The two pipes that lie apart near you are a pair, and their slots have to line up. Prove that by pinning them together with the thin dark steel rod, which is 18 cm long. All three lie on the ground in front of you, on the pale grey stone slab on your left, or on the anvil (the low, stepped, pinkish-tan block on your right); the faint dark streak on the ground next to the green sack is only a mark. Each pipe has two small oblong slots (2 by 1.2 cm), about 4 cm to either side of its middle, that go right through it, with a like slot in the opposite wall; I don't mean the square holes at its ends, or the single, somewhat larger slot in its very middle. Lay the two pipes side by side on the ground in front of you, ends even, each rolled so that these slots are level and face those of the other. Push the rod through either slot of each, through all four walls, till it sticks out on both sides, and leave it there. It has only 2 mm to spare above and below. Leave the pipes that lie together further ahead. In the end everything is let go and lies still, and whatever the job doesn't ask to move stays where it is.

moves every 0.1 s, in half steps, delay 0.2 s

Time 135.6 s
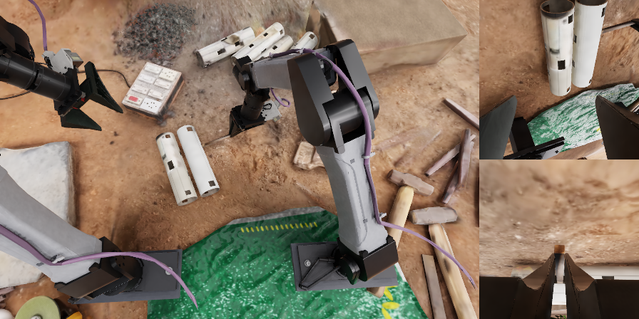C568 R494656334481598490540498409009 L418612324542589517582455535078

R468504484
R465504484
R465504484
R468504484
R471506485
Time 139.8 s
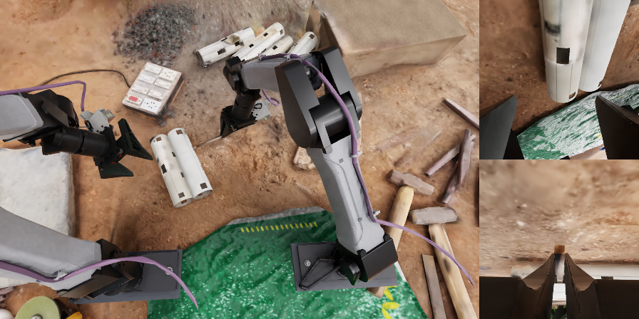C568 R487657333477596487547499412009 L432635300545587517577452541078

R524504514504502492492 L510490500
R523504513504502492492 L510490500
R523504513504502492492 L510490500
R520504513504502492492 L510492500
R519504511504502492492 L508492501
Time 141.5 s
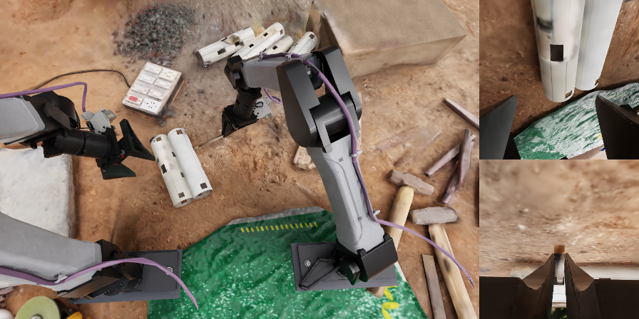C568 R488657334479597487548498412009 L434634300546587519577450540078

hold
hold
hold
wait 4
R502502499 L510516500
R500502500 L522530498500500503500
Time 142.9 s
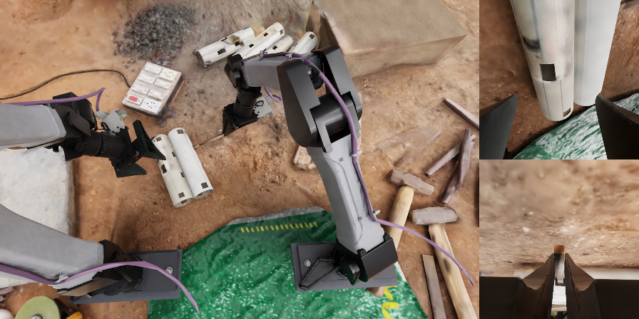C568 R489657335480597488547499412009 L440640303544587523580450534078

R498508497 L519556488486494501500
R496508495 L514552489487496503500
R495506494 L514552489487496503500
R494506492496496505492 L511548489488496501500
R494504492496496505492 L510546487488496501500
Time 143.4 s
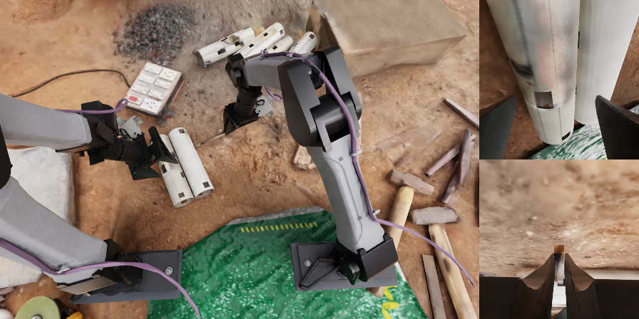C568 R490657337481598489546499411009 L446650304544587521580451536078

R495504491496496505492 L506540485488496501500
R495504491 L505534484488498501500
R495502491 L501528484490498503500
R495502491 L499526486490498503500
R495502491 L499524486490498503500
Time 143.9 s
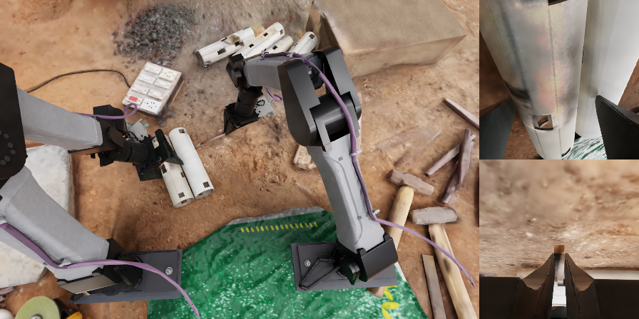C568 R490657336480597488546499411009 L448654304544587521579451537078

R495502491 L498522484490498503500
R497500492 L496520485492500503500
R498500494 L495520486492500503500
R499500496 L496520485492500503500
L497520487492500503500
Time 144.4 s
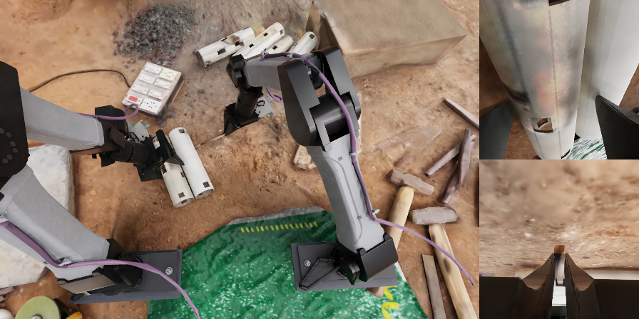C568 R490658336480597488547499412009 L448654304544587521579451537078

L497520487492500503500
L497520487492500503500
L496520488492500503500
L497520487492500503500
L497520487492500503500
L497520487492500503500
L497520487492500503500
L498510494492500503500
L500500500492500503500
L497500500492500503492
L492502503495500504492
L489504506500500503491
L488504504
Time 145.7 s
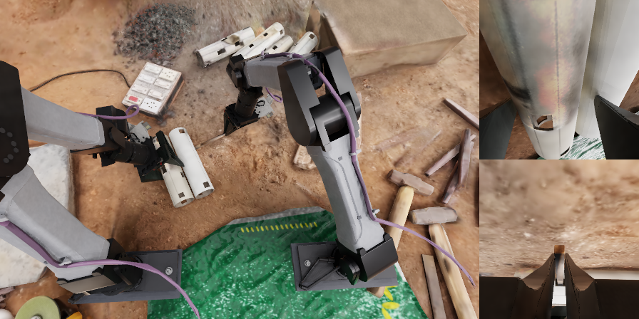C568 R490658336480597488548499412009 L448654303544588518579453540072

L488504501
L490502497
L492506499
L494510499
L494512499
L497512500
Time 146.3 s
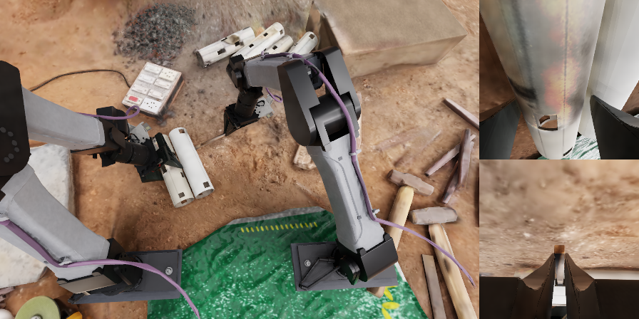C568 R490658336480597488548499412009 L448655302543589517579454540068

L497510500
L499508498
L499508498500502500460
L499508498500502500460
L499504498499502498460
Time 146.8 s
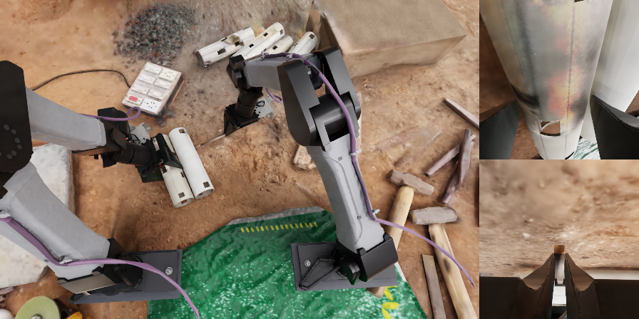C568 R490658336480597487547499412009 L448656303543589518579454540063

L498504497499502498460
L499504498499502498460
L500504497
L500504497
L500504497
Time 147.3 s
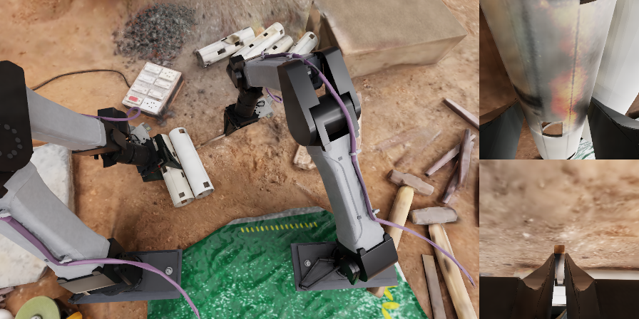C568 R490658336480597487547499412009 L448656303543589518579454540060

L500504497
L500504497
L500504497
L500504497
L500504497
L500504497
L500504497
L500504497
L500504497
L500504497
L498500497498502504490
L495496496496502508490
L491492495492500516490
L485486497491500525490
L484486495487500533490
L481486495487498538490
L480486500486496541490
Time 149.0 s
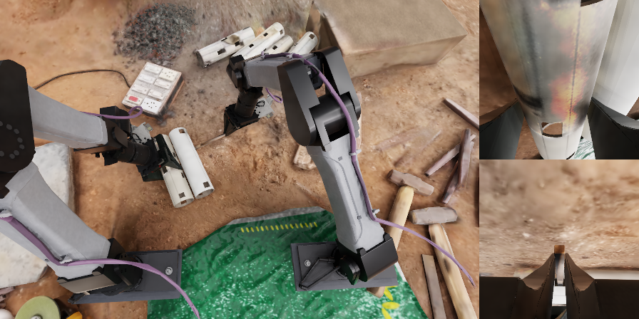C568 R490658336480597487547499412009 L448656302539591514582458540060

L477486503487496543490
L475490504489494539490
L475492504493492536490
L476496506496492528490
L475500507499492521490
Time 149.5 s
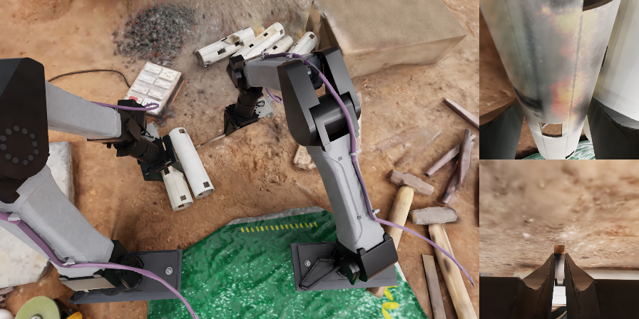C568 R490658336480597487547499412009 L448657300522597504589478540060

L476502506501492517490
L476504506501492517490
L477504503498494517490
L476504501498492517490
L475504504498492517490
L477504503498492517490
L477504503498492517490
L477504503499494516490
L477504503499494516490
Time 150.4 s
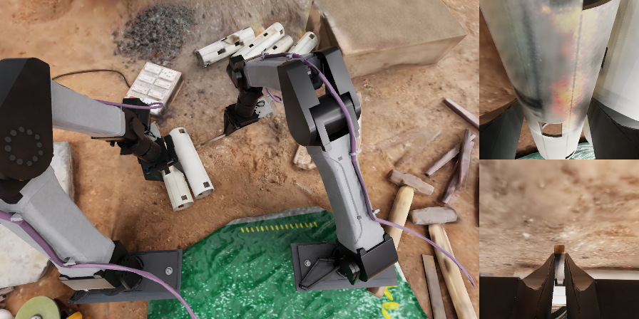C568 R490658336480597487547499412009 L448657300519598502590482541060

L478504502499494516490
L478504502499494516490
L478504502499494516490
L477504503499494516490
L477504503499494516490
L477504503499494516490
L477504503499494516490
L477504503499494516490
L477502503499494516490
L478500502499494516490
L478494502499494516490
L477490503499494516490
L476486506501494514490
L476482506501494514490
L479478506501494514490
L479476506503496513490
L483474511504496512490
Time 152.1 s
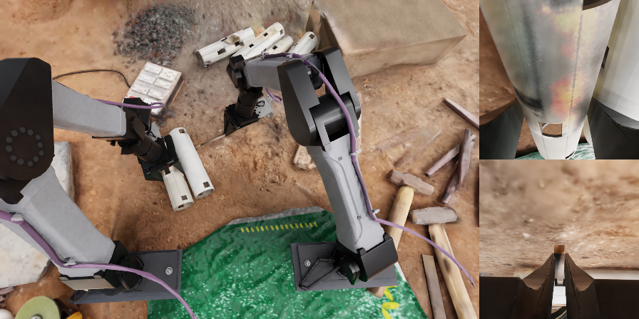C568 R490658336480597487547499412009 L448657300517599501589484542060

L485474514505498509490
L487474515506498508490
L489472519508498507490
L490472520509498505490
L490472520509498505490
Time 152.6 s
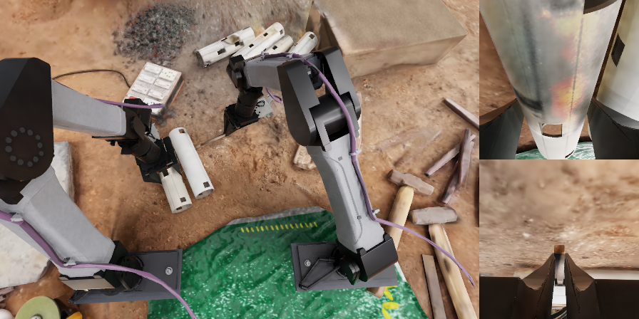C568 R490658336480597487547499412009 L447657298514599499590488543060

L496474524511498501490
L502478526510498497490
L505484519509498495490
L505490514505498496490
L506494511
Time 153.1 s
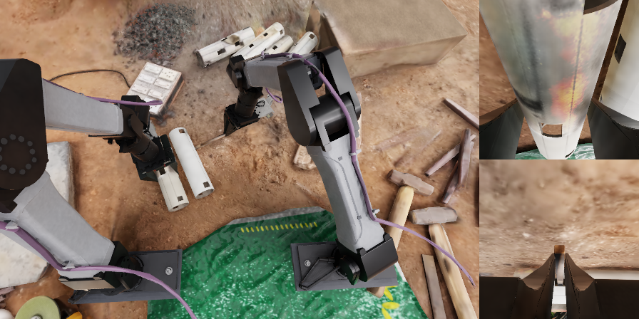C568 R490658336480597487547499412009 L444654299509600501590491543060

L506496508
L505496506
L505496506
L503498508
L502498506
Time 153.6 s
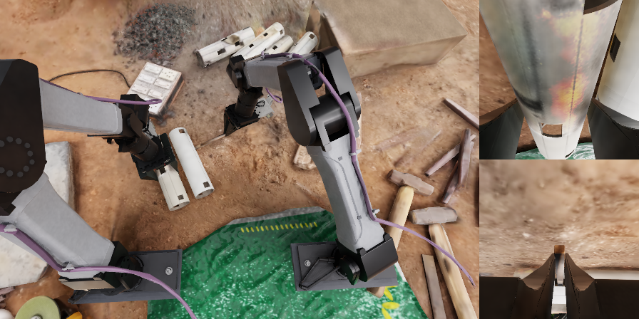C568 R490658336480597487547499412009 L445654300510599502590490543060

L501498504
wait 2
R499498498 L500502500499500498490
R496498498 L500504500
R495496496 L500510500496500498490
R495496496 L500514497493500498490
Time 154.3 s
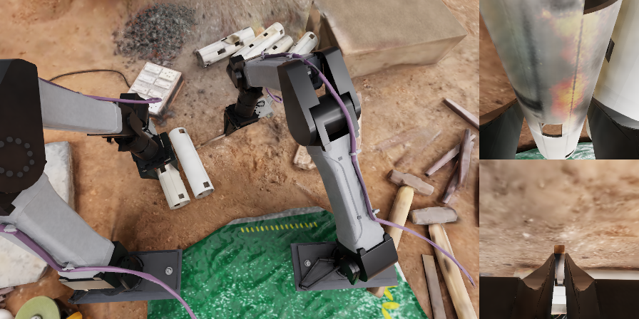C568 R490658336480597487547499412009 L445653301511599503589489543060

R495496496 L499520493492500496490
R493496498 L500528487490500497490
R494496495 L501534482490500497490
R493496498 L501534479489502499490
R495496496 L501530482492502499490
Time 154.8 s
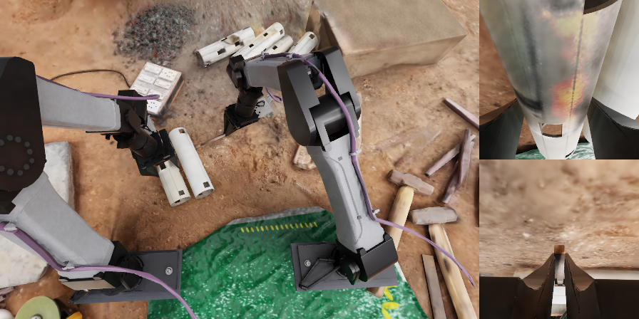C568 R490658336480597487547499412009 L445653303512599504589487544060

R495496496 L501528482492502499490
R495496496 L499526483492502499490
R495496496 L500526480492502499490
R495496496 L500526480492502499490
R496496498 L500524480492502499490
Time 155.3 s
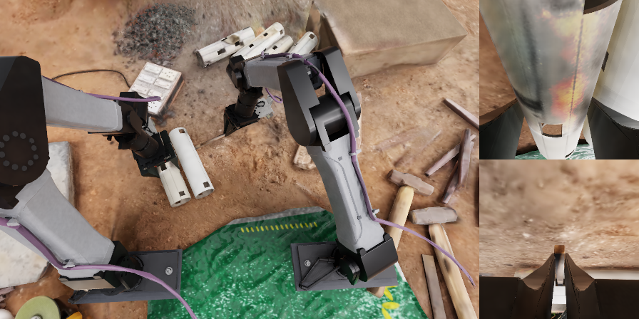C568 R489658336480597487547498412009 L445654303513599503589487544060

R498494501 L501520479492500499490
R500494503 L501512484494502499490
R500494503 L500508490
R500494503 L500508490
R500496503 L498506491
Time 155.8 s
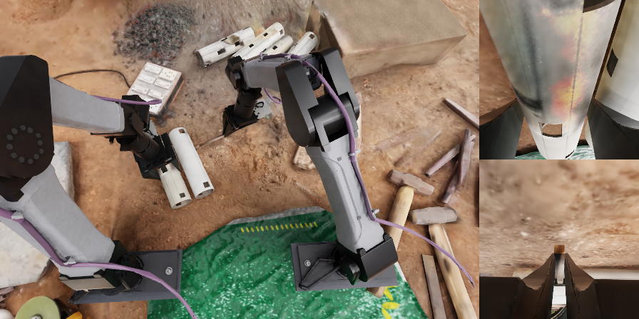C568 R489658335480597487547498412009 L445657301513599501589488545060

R500496503 L498504491
R500496503 L498504491
R500496503 L498504491
R500496503 L499504493
R500496503 L499504493
R500496503 L498504491
R500496503 L499504493
R500496503 L499504493
R500496503 L499504493
L499504493
L499504493
L499504493
L499504493
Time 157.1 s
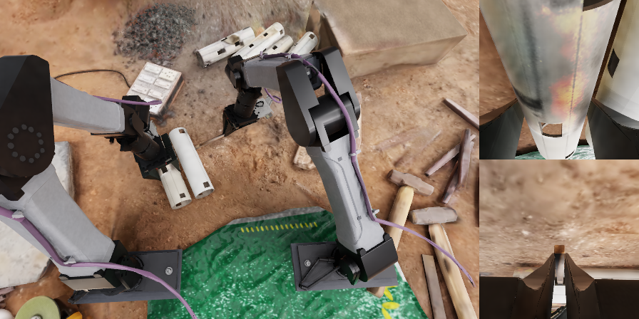C568 R489657335480597487547498412009 L445657301514599500589488545060

R497498500 L499504493
R496496498 L499504493
R494496499 L499504493
R493496498 L499504493
R493498498 L498504494
R493498498 L497504492
R496498498 L498504494
R496498498 L499504493
L499504493
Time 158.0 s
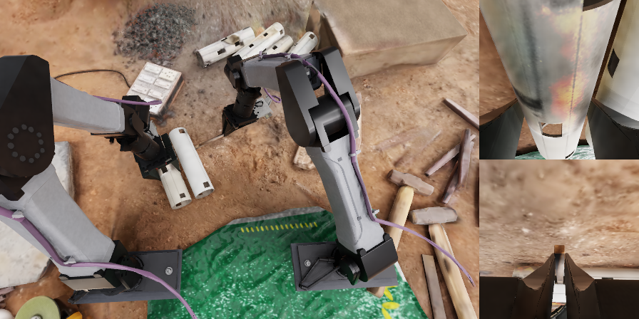C568 R488657335480597488547499412009 L445657301514599500589488545060

L499504493
L498504494
L498504494
L499504493
L499504493
L498504494
L498504494
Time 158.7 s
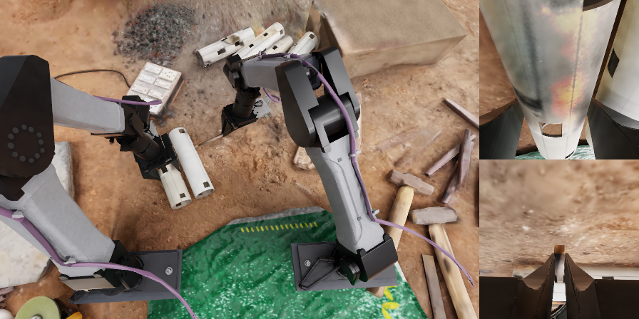C568 R488657335480597488548499412009 L445657301514599500589488545060

L499504493
R497502500 L499504493
R493502498 L499504493
R491502495 L498504494
R488502494 L498504494
R488502494 L498504494
R489502496 L499504493
R493502498 L499504493
